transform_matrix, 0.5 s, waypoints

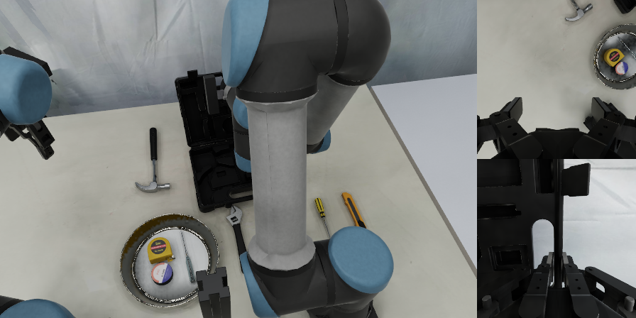R 591 -163 209, 92 1 -40, 40 0 92, 9. L 328 272 336, -3 1 -100, -68 -73 1, 85. Camera -200 -3 883, 59 -15 -80, -23 -97 1
right matrix: -0.006 0.402 0.916 0.591 1.000 -0.004 0.008 -0.163 0.007 0.916 -0.402 0.209; gripper: 0.009
left matrix: 0.734 -0.679 -0.025 0.328 -0.679 -0.734 0.009 0.272 -0.025 0.011 -1.000 0.336; gripper: 0.085

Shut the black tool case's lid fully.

right matrix: -0.007 0.033 0.999 0.514 1.000 -0.002 0.007 -0.163 0.002 0.999 -0.033 0.231; gripper: 0.000
